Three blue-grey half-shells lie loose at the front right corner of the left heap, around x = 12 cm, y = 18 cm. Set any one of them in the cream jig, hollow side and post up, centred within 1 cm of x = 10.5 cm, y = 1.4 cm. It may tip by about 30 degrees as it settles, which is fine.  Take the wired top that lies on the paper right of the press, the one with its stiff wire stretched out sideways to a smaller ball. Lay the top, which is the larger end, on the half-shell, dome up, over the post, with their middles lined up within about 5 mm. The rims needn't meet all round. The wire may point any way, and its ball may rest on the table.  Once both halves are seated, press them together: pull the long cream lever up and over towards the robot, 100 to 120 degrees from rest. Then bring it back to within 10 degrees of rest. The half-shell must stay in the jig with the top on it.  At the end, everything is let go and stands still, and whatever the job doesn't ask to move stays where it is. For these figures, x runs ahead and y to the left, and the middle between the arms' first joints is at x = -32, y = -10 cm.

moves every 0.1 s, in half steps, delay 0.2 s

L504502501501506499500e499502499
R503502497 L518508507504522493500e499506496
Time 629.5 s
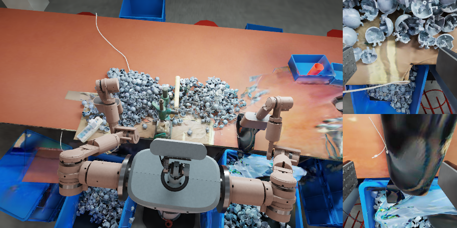C560 R624786382501600499599499487082e638751334 L416785402500600500600500491082e435752358

R503502497 L537514514507542487500e496510493
L553518518510560481500e493514490
L565518516514572480500e491518486
L575516512518576479500e491520483
L582514505521578476500e491520480
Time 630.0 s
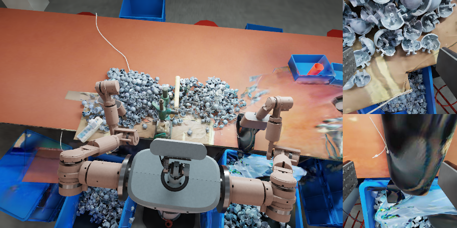C560 R624786382501600499599499487082e638751334 L427789406514599505585491448082e434755355

L582508499521576476500e490520482
L579502493522570477500e491518483
L568498491521560481500e493516485
L552496489515544484500e494512489
L531496491510526490500e496506493
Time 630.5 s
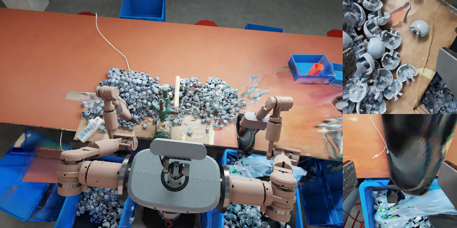C560 R624786382501600499599499487082e638751334 L448790406539592507531494405082e432759351

L511498497504510496500e499504496
hold
hold
hold
hold
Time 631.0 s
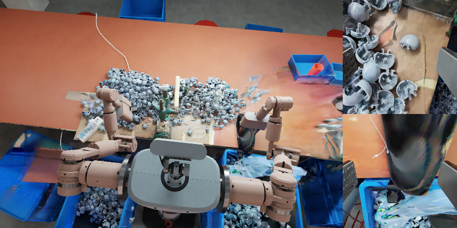C560 R624786382501600499599499487082e638751334 L452790405544590506520497402082e431761349

L497510503504502501460
L493520507507504501460
L493522507506506503460
L494514506503504503466e465514493
L496514504504504501485e462514491
L493516504507506501495
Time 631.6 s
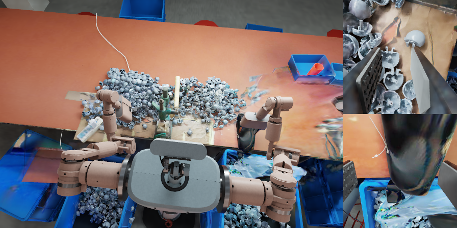C560 R624786382501600499599499487082e638751334 L451793407543590509517502401018e428763347

L496516504504504501500
L497516503504504501500
L497510503e477510492
L499508501503502500500e476508493
L497510503504504501500
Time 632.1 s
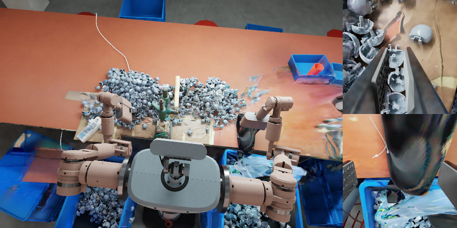C560 R624786382501600499599499487082e638751334 L450797408542590512513507401014e423766345

L499512501504504501500
L500510503
L500510503503502500500
L500508503
L500508500501502501500e482506493
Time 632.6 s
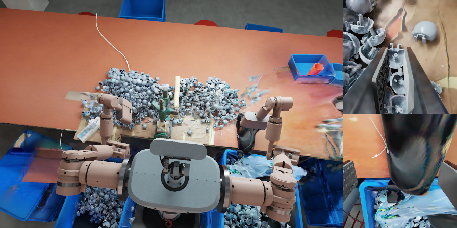C560 R624786382501600499599499487082e638751334 L450799409542590514510510401014e419767343

L500502500e480504497
L497504500501502501500
L499504501503502500500
L500506500
L501504501503502500500
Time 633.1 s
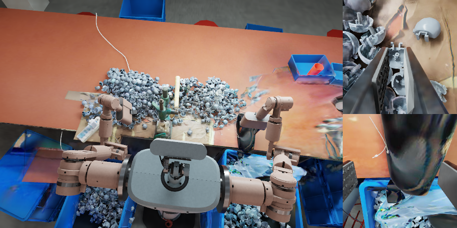C560 R624786382501600499599499487082e638751334 L450801409542590514509512401014e417768342

L501504501
L500506500501502501500
L500506500
L501504501501500501500
L501504501503502500500
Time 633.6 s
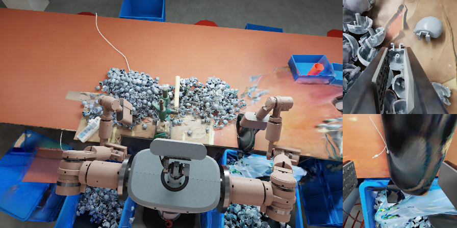C560 R624786382501600499599499487082e638751334 L450802410542590515507514401014e416769341

L500504500e486504495
L500504500501502501500
L499506501
hold
hold
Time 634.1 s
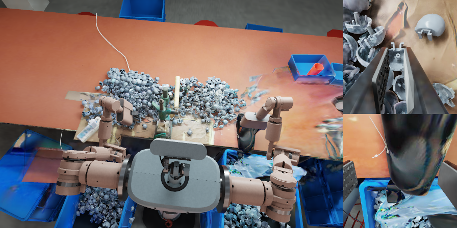C560 R624786382501600499599499487082e638751334 L450803410542590516505515401014e415770340

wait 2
L506510500
L510520501500498500500
L508520500
L507516501
L506510503
